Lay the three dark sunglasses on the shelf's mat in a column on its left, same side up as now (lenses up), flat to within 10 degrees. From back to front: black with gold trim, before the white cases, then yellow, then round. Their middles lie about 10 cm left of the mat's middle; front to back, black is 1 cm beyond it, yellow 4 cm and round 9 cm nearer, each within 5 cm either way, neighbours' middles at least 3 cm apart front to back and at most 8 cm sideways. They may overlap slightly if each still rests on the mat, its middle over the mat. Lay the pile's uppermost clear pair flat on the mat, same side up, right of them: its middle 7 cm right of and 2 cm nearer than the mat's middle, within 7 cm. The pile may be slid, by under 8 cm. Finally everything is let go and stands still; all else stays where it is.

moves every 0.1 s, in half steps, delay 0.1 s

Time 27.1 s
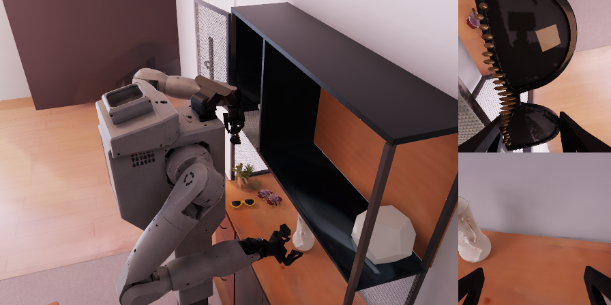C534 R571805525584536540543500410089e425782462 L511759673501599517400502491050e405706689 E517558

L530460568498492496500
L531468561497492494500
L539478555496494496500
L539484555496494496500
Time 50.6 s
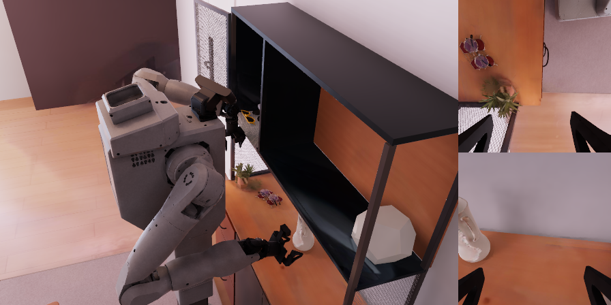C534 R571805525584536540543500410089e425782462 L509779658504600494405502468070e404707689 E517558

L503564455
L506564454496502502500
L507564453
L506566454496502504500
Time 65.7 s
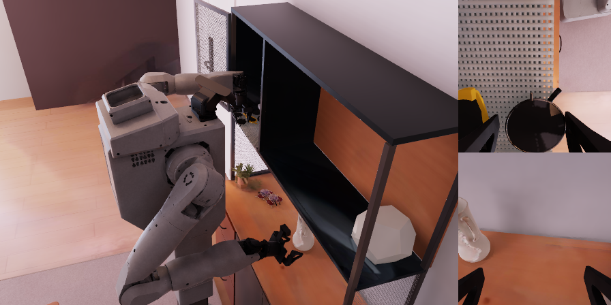C534 R571805525584536540543500410089e425782462 L521760694505598483404500473059e410712690 E517558

L483438492501498496500
L470434486502496491500
L441472482505494494500
L430506485507492495500
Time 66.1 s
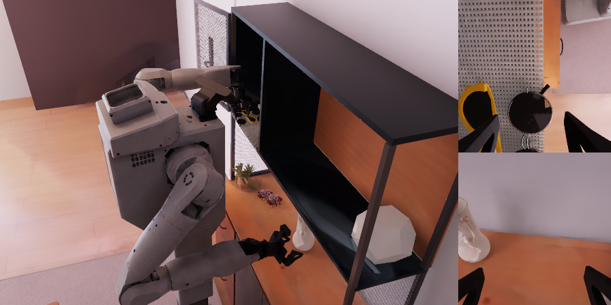C534 R571805525584536540543500410089e425782462 L519750692510598484404505472059e406705690 E517558

L428538481504490498512e425392467
L425554473503492503512e436404467
L434560478503492503507e452426470
L445562483501492501500
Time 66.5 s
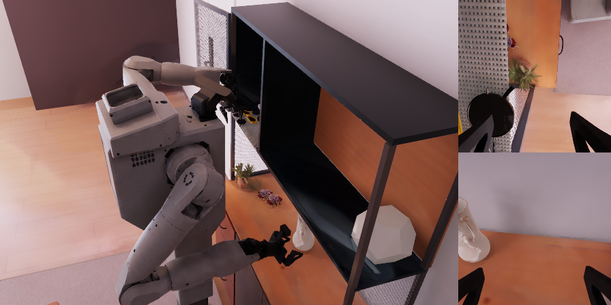C534 R571805525584536540543500410089e425782462 L509756688514598488406509467070e395689685 E517558

L465564485499494501500
L472578483497494503500
L484580485497494503500
L494572486497496500500
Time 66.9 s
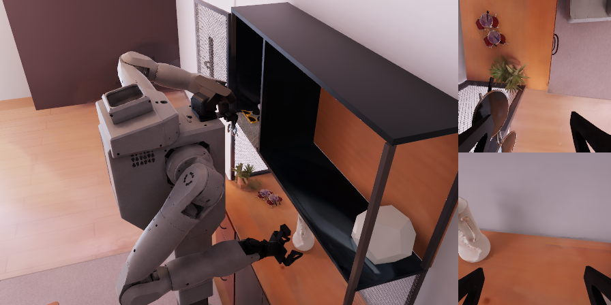C534 R571805525584536540543500410089e425782462 L502769687514598489408509462070e391684683 E517558

L499574489497496497500
L499576489497496497500
L502578489496496499500
L508576491496496499500
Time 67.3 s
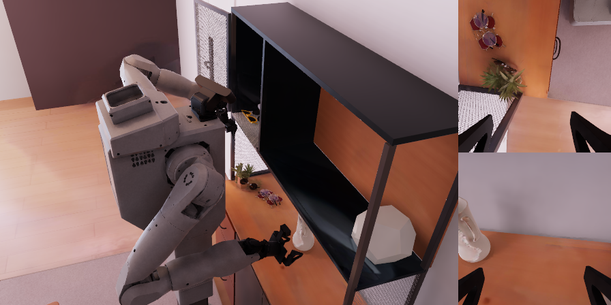C534 R571805525584536540543500410089e425782462 L502783685517598488409511460070e392688684 E517558

L511576491497494497500
L512578489497494497500
L514576491497494497500
L518576492496494496500
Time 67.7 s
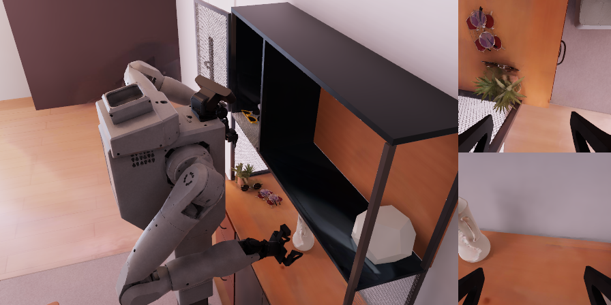C534 R571805525584536540543500410089e425782462 L504797684520597488411513456070e396697686 E517558

L519574490496494496500
L522576490497494497500
L526574492497494497500
L531572490496494499500
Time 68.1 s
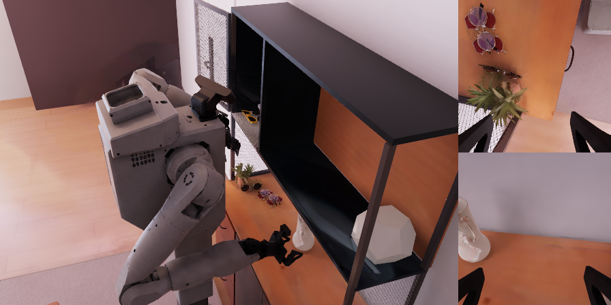C534 R571805525584536540543500410089e425782462 L508811684524596488413515452070e400707687 E517558

L532572491496494499500
L536570492496494499500
L539568492497494500500
L544566493497492500500
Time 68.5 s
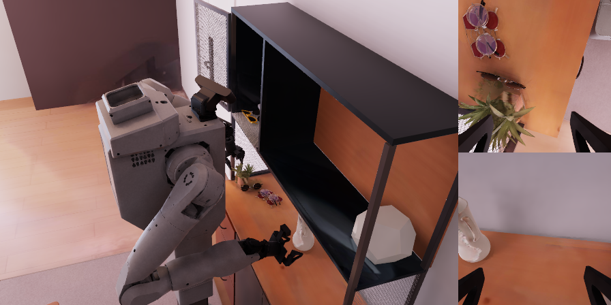C534 R571805525584536540543500410089e425782462 L515824684525596488416516449070e405720687 E517558

L551560492496492502500e536588484
L552558493496492502500e539590481
L552560490494492503500
L547566486492492506500
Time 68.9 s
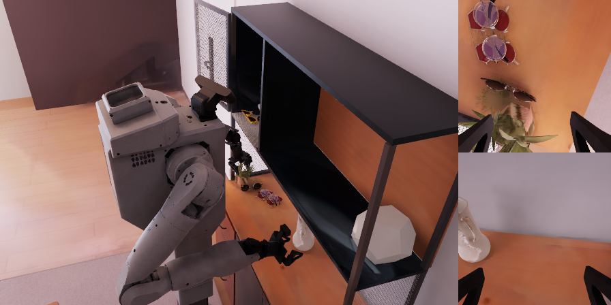C534 R571805525584536540543500410089e425782462 L524834685526596489418515444070e413735685 E517558

L559552488493494507500
L572538498496492504500
L581528500494492503500
L576530499495492506500
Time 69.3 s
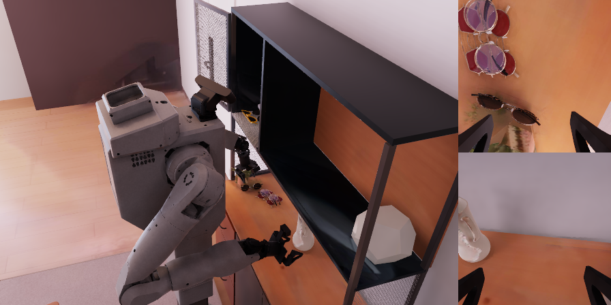C534 R571805525584536540543500410089e425782462 L534845684521597487421509440070e423748681 E517558

L571526499496492504500
L562522494496494504500
L549518493496496504500
L531508498
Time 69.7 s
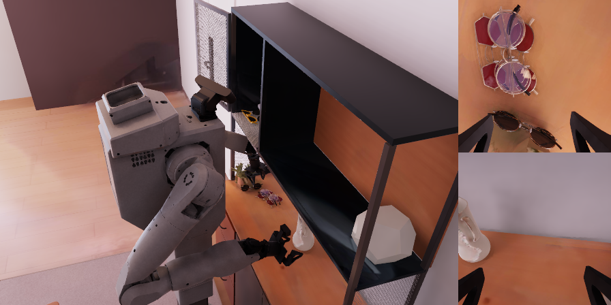C534 R571805525584536540543500410089e425782462 L546850685518597486423505436070e436756678 E517558

L524504497497496503500
L520508499496496504500
L523508502
L524506495499498501500
